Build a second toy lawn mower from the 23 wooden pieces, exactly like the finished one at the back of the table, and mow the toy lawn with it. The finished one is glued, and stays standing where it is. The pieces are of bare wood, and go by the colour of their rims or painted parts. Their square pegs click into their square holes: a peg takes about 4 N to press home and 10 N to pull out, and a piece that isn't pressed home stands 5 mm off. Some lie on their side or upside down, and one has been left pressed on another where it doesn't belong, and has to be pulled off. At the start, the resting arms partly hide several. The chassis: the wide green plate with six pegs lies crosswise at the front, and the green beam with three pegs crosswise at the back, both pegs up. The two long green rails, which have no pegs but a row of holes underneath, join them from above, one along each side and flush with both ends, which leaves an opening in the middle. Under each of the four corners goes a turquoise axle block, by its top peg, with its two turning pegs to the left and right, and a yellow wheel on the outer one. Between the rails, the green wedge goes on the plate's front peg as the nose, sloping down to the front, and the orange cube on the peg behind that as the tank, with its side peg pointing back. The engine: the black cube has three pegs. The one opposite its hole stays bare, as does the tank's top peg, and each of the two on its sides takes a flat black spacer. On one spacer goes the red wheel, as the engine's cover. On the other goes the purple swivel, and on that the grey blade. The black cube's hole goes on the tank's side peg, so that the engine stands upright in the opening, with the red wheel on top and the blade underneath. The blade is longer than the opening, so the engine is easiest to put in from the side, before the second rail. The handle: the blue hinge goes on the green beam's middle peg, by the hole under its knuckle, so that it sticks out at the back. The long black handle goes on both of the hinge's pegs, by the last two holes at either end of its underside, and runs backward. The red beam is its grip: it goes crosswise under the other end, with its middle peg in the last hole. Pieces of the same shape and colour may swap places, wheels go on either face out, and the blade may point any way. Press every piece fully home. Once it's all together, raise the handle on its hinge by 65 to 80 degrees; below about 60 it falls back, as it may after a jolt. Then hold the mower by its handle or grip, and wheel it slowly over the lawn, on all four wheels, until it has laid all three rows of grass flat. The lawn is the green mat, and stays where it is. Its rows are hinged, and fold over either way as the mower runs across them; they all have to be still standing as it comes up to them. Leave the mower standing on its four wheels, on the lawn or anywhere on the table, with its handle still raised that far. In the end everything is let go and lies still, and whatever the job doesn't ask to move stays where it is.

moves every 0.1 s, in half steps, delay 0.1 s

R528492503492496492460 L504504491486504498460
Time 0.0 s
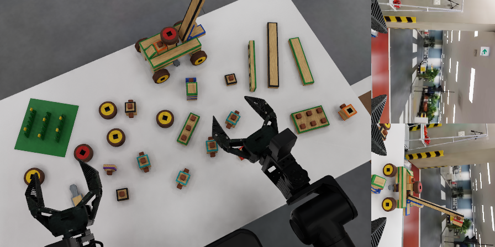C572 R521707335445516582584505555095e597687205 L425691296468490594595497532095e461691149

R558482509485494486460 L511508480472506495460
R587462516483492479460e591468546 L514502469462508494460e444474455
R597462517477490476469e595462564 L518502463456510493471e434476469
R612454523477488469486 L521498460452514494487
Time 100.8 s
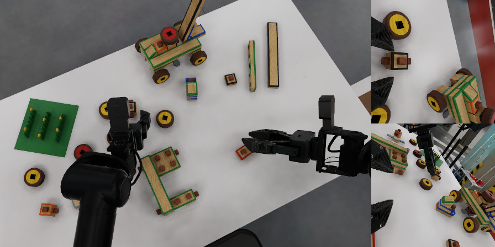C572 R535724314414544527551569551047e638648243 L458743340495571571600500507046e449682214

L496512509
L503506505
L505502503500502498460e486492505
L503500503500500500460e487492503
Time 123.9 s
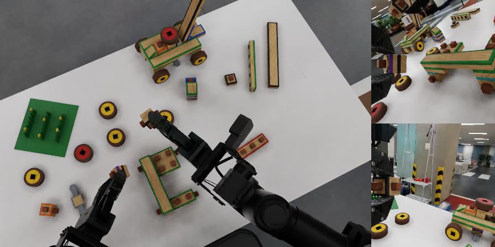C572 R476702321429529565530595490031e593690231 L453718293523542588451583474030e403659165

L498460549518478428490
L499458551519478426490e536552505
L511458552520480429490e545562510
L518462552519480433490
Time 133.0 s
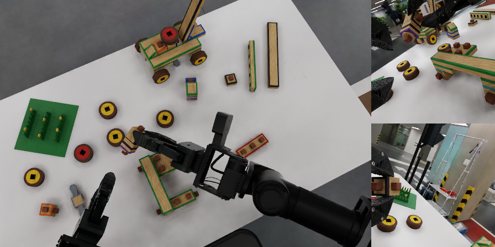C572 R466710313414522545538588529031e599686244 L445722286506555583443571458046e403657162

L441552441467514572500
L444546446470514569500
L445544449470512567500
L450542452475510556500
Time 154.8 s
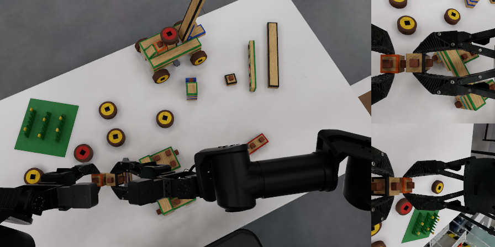C572 R451726288420558515496470595031e584669278 L441729288535588530505531405031e403659184

L513496499500502502490
L515498500
L514500502500500500490
L514498503504496499490
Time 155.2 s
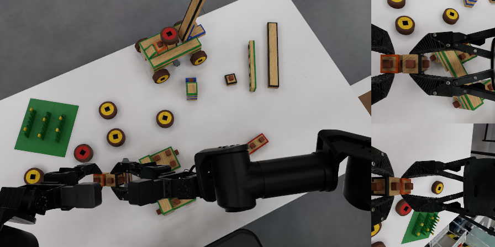C572 R451726287420558515496470595031e585669278 L442728288534589530504531405031e403659185

L514496503501498496490
L514494502495504495490
L514494502499506496490
L515492500507504498490
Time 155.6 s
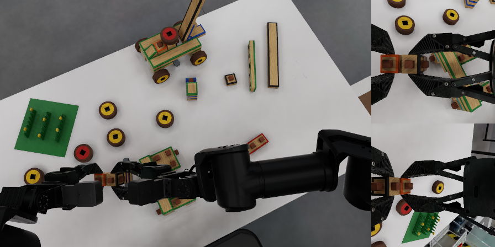C572 R451726288420558515496469595031e585669278 L443728288535589530505530405031e403659185

L515496498504504501490
L516498496495504503490
L518498501498502500490
L520498503505498497490
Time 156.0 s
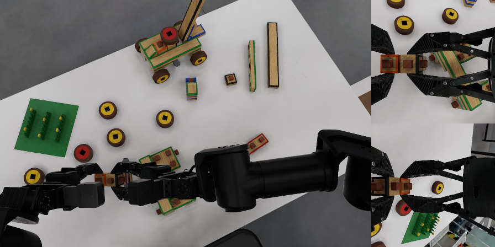C572 R451726288420558515496470595031e585669278 L443728288533589530504530405031e403659185

L518496503503500497490
L515494500497502495490
L516494500
L516494502500504498490
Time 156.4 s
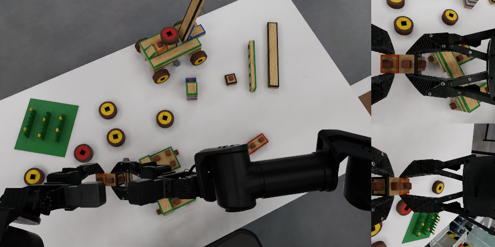C572 R451726288420558515496470595031e585669278 L443728288534589530506530405031e403659185

L518494501
L518494501
L518494501
L518496501
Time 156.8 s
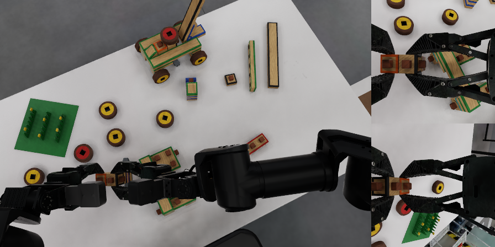C572 R451726288420558515496470595031e585669278 L443728288533589531506530405031e403659185

L518496501
L518494501
L500500500500500500490
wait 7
R498498500500500500517
R500498500500500500517
R500498500500500500515
R502500500500500500508
R511492499
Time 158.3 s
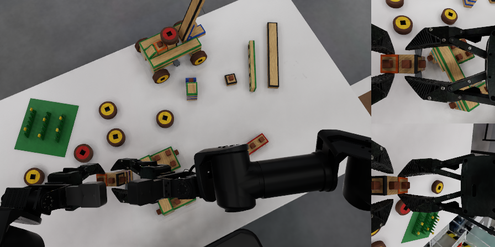C572 R451725288420558515496470595046e585669278 L444728287534589530505530405031e403659185

R522486495
R543472493
R561464489
R541476494
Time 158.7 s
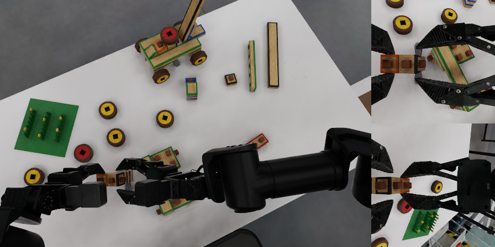C572 R458720286419557515496469595047e590667279 L444728287534589530505530405031e403659185

R517494498
R504504499
R502504499
R502504499
R502504499
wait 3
R527500517498506501500 L490476489498516508490
R553500534494510500500 L479450478498532514490
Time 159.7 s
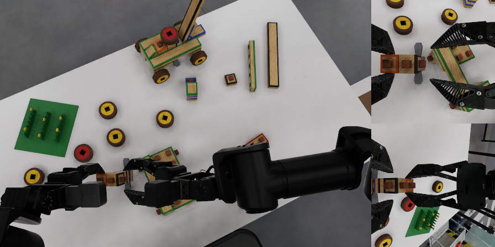C572 R461719287420557516497470595047e597664278 L444726286534590528500529404031e403658186

R579502553491516502500 L489432485499546520490
R589498562491518504500 L510432492497554526490
R606502569489522503500 L559434513497560526490
R612502572487524503500 L591440525497564528490
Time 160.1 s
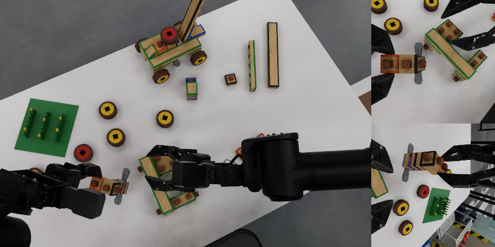C572 R478719298420557521510478597047e610658275 L446713284526596514461524411031e403653195

R615502575487524503500 L615456536498560524490
R614502577487522503500 L618470541498554522490
R616504577487522503500e562444468 L618490541496548522490
R616504577487524503500e553446470 L619500543497544520490e579464617
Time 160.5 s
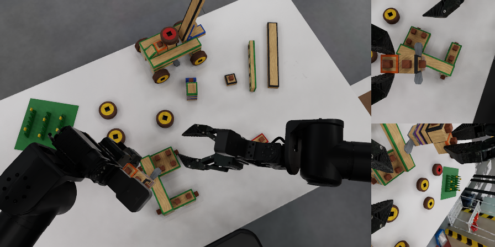C572 R500718312422556527525489596047e624646269 L470707292513599505427513433031e415651218

R610504570487524503500 L609518541497540518490e583458604
R603504566489522501500 L593528538499536518490
R589504556492516500500 L560550524498526514490
R576502549494512500500 L534564513498518510490e551488536
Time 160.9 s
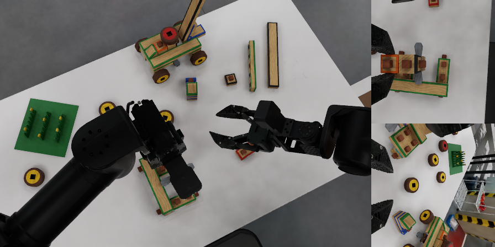C572 R519719324425557533539498592047e631637266 L490712299503600502411504454031e429646235

R542500529496508501500 L505544503496508507490e522488518
R516502510 L498514500499504506490
hold
hold
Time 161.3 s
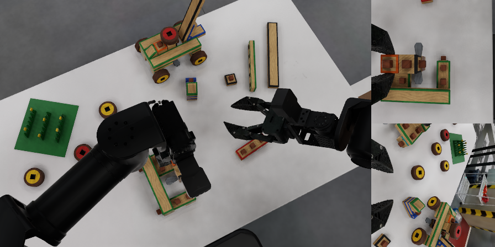C572 R525719328426558535543500590047e632634265 L491718300500600501409501458031e434645238

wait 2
L500500500
L500498502502500500490
L500526502
L500556500
L492554492e499508496
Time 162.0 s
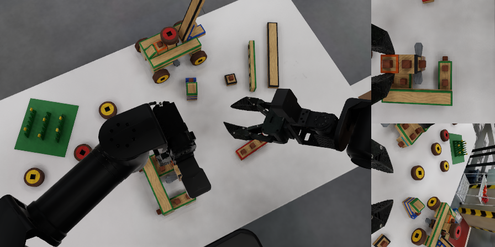C572 R525719328426558535543500590047e632634265 L490722300500600502409501458031e434646238

L487534486e491500494
L464512487
L447504480
L456502487
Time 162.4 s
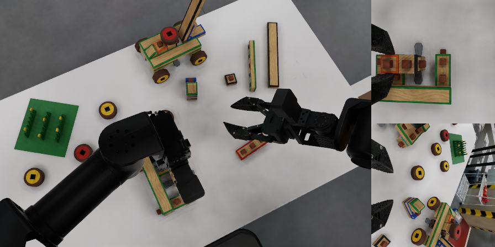C572 R525719328426558535543500590047e632634265 L485727297500600501409500458031e431646236

L474500495
L489500501
L491500504
L495500503
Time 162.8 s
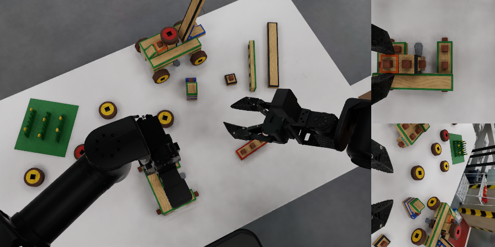C572 R525719328426558535543500590047e632634265 L482727296500600501409500458031e428646234

L495500503
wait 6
L498502501
L498502501
L498504501
L500504500
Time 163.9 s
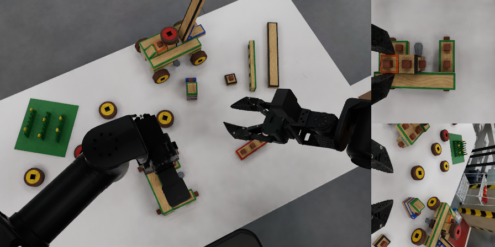C572 R525719328426558535543500590047e632634265 L481727297500600502409501458031e428646234

L500506500
L500508500
L500508498
L501510496
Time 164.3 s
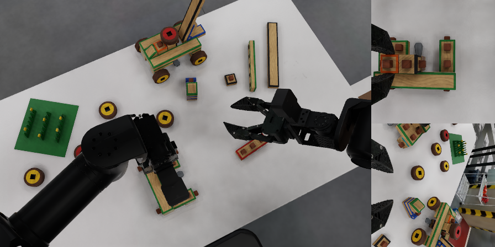C572 R525719328426558535543500590047e632634265 L480728297500600502409501457031e428646234

L503510497
L503510497
L502508499
L502506499
